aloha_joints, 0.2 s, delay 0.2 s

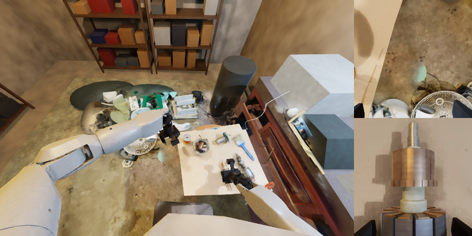R joints 19 -42 29 101 -51 -32 -25, 354 -261 20, 46 7 -88, 16 -99 0, 62. L joints 47 39 -76 -87 -22 -16 77, 501 114 163, -21 -12 -97, -49 87 0, 74. Torso joints -205. Base. Camera 158 61 907, 57 2 -82, 4 -100 0
[0.824, 0.683, -1.330, -1.512, -0.386, -0.277, 1.347, 0.82, 0.324, -0.734, 0.504, 1.765, -0.882, -0.553, -0.429, 0.69, -0.205, 0.000, 0.000, 0.000]

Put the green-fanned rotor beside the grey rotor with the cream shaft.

[0.824, 0.683, -1.330, -1.512, -0.386, -0.277, 1.347, 0.84, 0.325, -0.734, 0.503, 1.768, -0.887, -0.565, -0.431, 0.71, -0.205, 0.000, 0.000, 0.000]
